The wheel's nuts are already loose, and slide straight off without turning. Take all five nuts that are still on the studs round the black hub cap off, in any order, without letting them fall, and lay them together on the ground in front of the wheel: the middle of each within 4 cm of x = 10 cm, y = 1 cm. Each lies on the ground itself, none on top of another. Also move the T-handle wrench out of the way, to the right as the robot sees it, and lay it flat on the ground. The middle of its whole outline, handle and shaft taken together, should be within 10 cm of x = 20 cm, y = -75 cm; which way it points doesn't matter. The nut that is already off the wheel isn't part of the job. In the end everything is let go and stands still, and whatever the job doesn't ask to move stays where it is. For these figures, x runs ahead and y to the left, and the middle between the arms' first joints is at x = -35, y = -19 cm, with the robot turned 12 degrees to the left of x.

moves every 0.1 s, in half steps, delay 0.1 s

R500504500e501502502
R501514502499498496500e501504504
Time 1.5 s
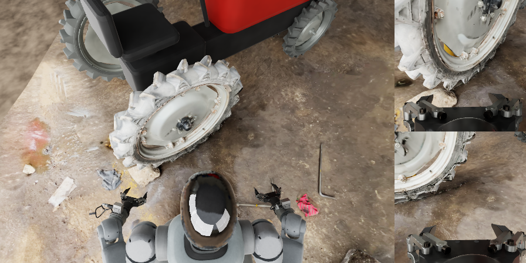C559 R595815355479558578596499527097e586780210 L427817347519560578597498478097e447780205

R499530503495494493500e505510509
R497546503495492491500e509514514
R495562504491490488500e511516517
R491576504488486485500e513520523
R487584505487482483500e514524527
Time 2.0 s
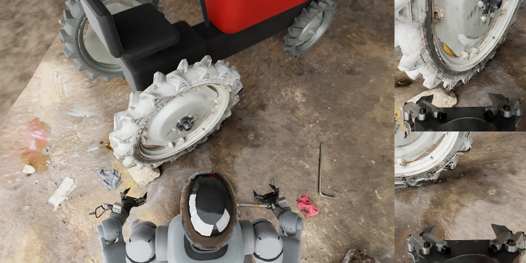C559 R595825356480564574594492533097e588783212 L427817347519560578597498478097e447780205

R485594501487480482500e515524528
R484604498485478478500e516524530
R480610493483474477500e519524533
R477612490480470476500e521526537
R480614488480468471500e522526541
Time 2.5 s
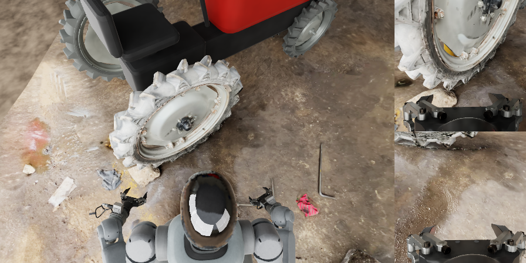C559 R593850355482578560583479552097e592789220 L427817347519560578597498478097e447780205

R484612485480466469500e520526542
R488608479477464468500e520524542
R495600481479464467500e521522543
R501594480480464465500e520520542
R507586478480464465500e519518540
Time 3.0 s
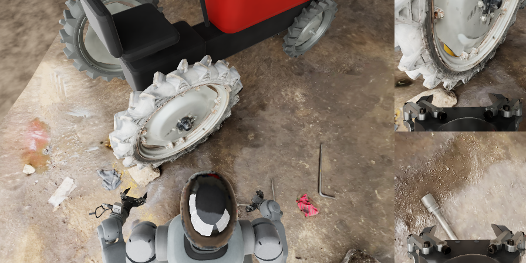C559 R592876351493591541554469578097e596795231 L427817347519560578597498478097e447780205

R512574480481464467500e518516540
R519562482482468469500e516514537
R522552485484470470500e515512535
R524542489487472471500e514508531
R522534491488476475500e513508527
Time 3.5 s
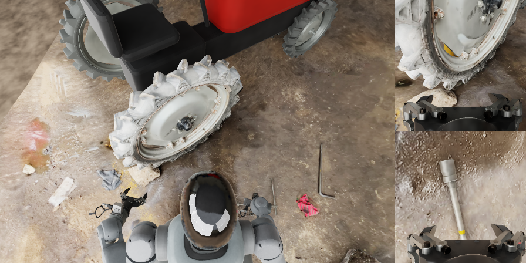C559 R597892348511595528520471593097e600799239 L427817347519560578597498478097e447780205

R519526495490482480500e511506524
R516518498492486484500e509504518
R510510498496492491500e504502511
R504504499e501500504
R503502497
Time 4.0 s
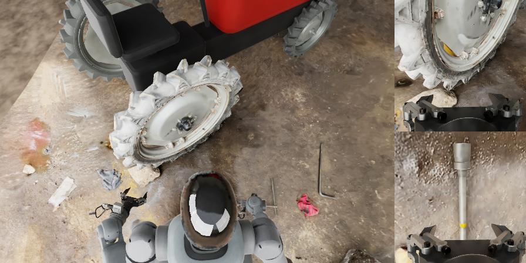C559 R601896347521595524505474597097e602800244 L427817347519560578597498478097e447780205

hold
hold
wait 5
R507514506500498500460
R511528511500498500460
R512536510497500499460
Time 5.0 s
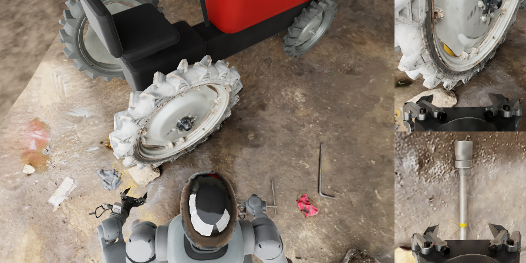C559 R602898347522595524503474597078e602800244 L427817347519560578597498478097e447780205

R509534507498500501462
R502524506500500500474
R501520502500502500486
R500518506
R502518506
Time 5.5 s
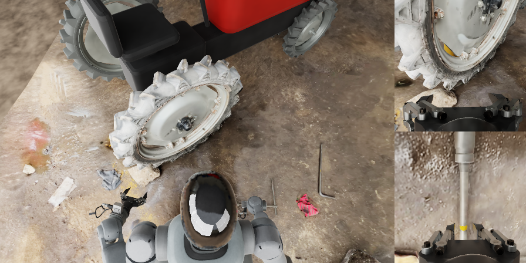C559 R605905349523594524503475597031e601802247 L427817347519560578597498478097e447780205

R499514503
R497512503
R497512503
R498514505
R497514503
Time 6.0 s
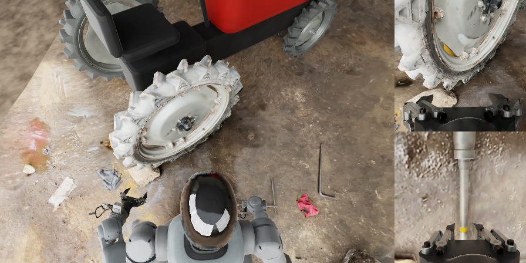C559 R606908350523594524503475597031e600803249 L427817347519560578597498478097e447780205

R494508502499500503469
R494502502499500503469
R496500501500500500479
R498500501500500500488
R496500501500500500488
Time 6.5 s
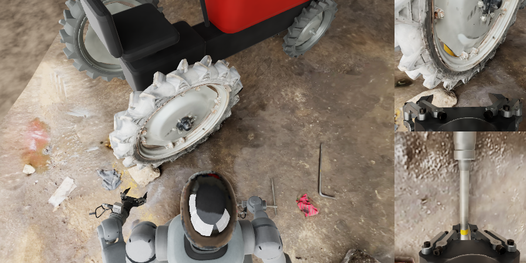C559 R605909350522595523503475597013e601802249 L427817347519560578597498478097e447780205

R496500501500500500488
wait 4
R503476503
R508454505
R526420518503496501490
R544394532506492500490
R566386543507488497490
R575392544505486496490
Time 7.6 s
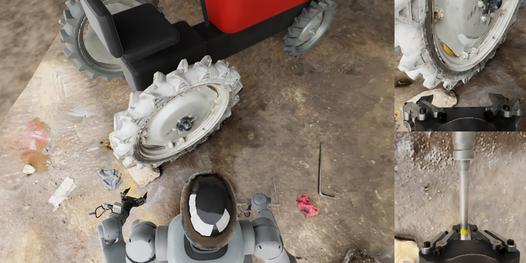C559 R610894351519596523499477597013e608798248 L427817347519560578597498478097e447780205

R580422542505486496490
R580446542505486496490
R578464536503486497490
R555476526503492497490
R557484532503494497490
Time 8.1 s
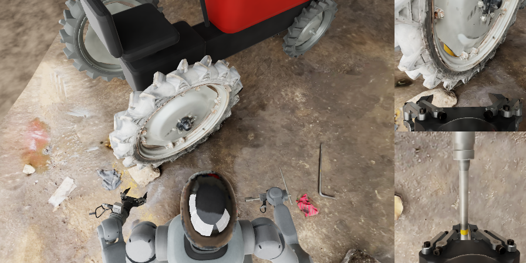C559 R626883358517595526488476596013e619792251 L427817347519560578597498478097e447780205

R562496534502488499490
R581496538504488499490
R562492528503494497490
R557498525503494497490
R560508533502488499490
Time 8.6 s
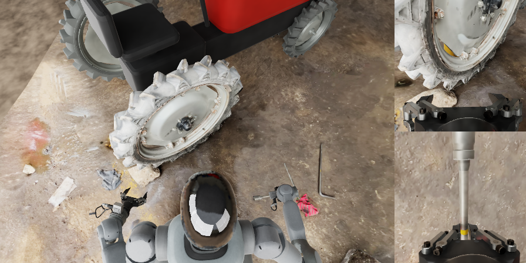C559 R637884363515595527480476595013e624789255 L427817347519560578597498478097e447780205

R578512535501488497490
R556504523501492497490
R554506522502492499490
R558512529502488499490
R578512535503490497490
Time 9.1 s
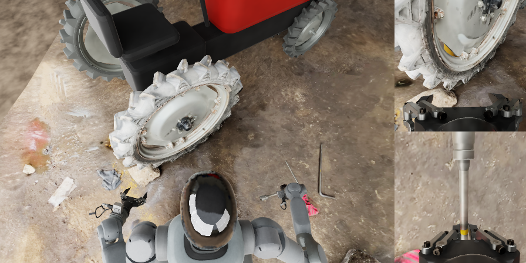C559 R649889368511595529470476592013e628787262 L427817347519560578597498478097e447780205

R556504523501494497490
R553506520501494497490
R558512529502488499490
R575514533502488499490
R557504521501494497490
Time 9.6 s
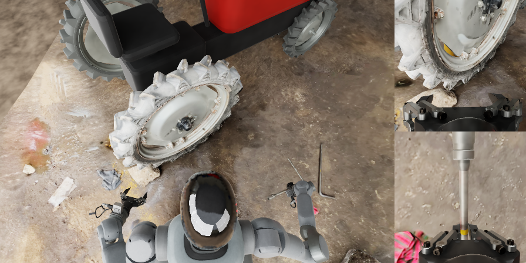C559 R664894375508595530460475588013e631785273 L427817347519560578597498478097e447780205

R551514517501496497490
R550524524502492499490e511486558
R554524522500492500490e511482562
R544526509
R529528502
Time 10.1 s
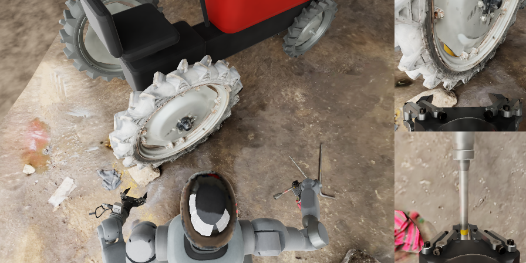C559 R674900379507595531455476586013e632784285 L427817347519560578597498478097e447780205

R512528504
R505520509
R507514508
R505510507e504492516
R503508507e505490513
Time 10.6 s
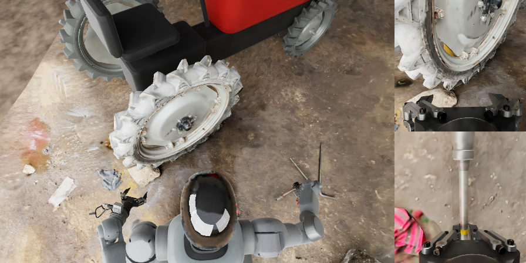C559 R675907378507595530455476586013e630785291 L427817347519560578597498478097e447780205

R508506505
R514502508
R509506507
R505504507
R504500505
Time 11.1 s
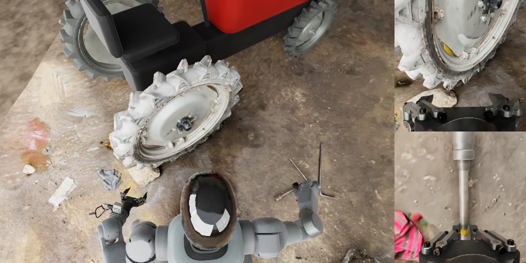C559 R675909379507595530455476586013e630785294 L427817347519560578597498478097e447780205

R503498503
R503498503
R503498503
R503498503
R503498503
R503498503
R503498503
R503498503502500499515
R503498503502500499515
R501498502502500499512
hold
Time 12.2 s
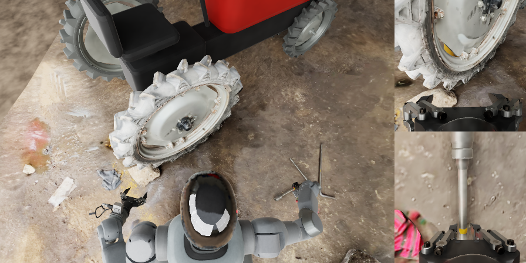C559 R676909380507595531455475586026e630785294 L427817347519560578597498478097e447780205

hold
hold
hold
R498478494
R497456486
R490432495
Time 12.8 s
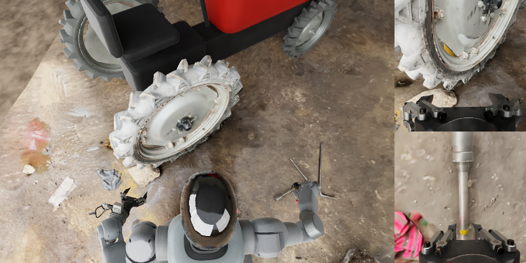C559 R675906377507595530455476586026e632783290 L427817347519560578597498478097e447780205

R482418509
R475424518502496499507
R476436516502496499507e531460475
R485464512502498499505e521472488
R497488499
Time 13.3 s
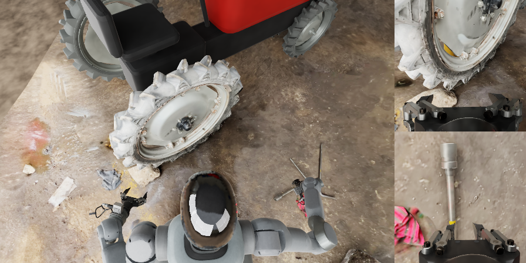C559 R671891379507595532455475586032e638777280 L427817347519560578597498478097e447780205

R499502496
R499502496
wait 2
R493502503501500502500e500502500
R474504510503500507500e498504501
R448506522507500512500e497506503
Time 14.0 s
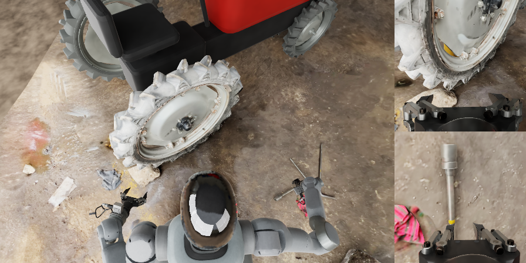C559 R669891379506595532455474585032e639776280 L427817347519560578597498478097e447780205

R417506534510500520500e493510505
R390506542512500525500e492512507
R368500553515500533500e489514511
R348494556514502537500e487518511
R330486561516502543500e483520513
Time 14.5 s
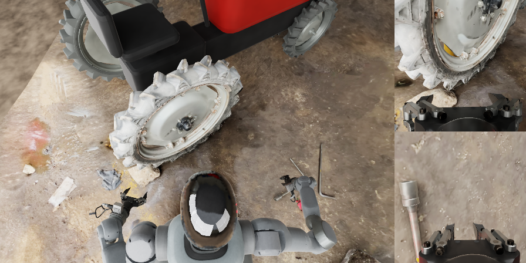C559 R642890390484589542466455582032e637778282 L427817347519560578597498478097e447780205

R315474565518502547500e484520515
R307460561517504549500e482522515
R300444560516504554500e480522516
R297430557516506558500e479524519
R300418553512508560500e478524521
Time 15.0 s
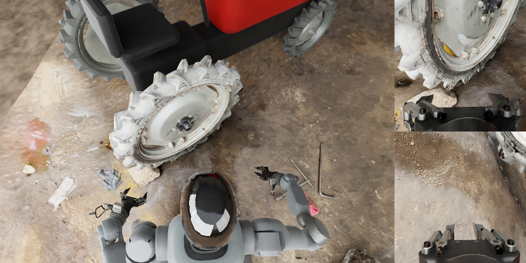C559 R595877407450565557498433574032e633783285 L427817347519560578597498478097e447780205

R304406547510508560500e476524522
R315394543509508563500e474524523
R328390536505510564500e473522523
R341388531501512564500e473522525
R354386526496512563500e473520525
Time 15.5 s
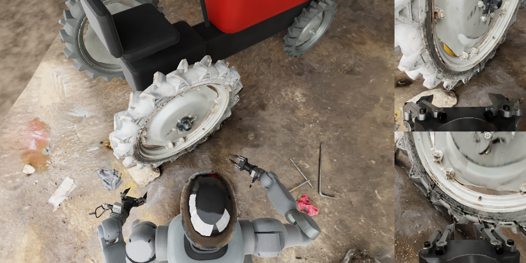C559 R552850419431526567543441568032e627788291 L427817347519560578597498478097e447780205

R369390520494512562500e471520526
R384398517489512562500e471518526
R395410510486510559500e471518526
R405422509482508554500e471516526
R412434506479508551500e471514526
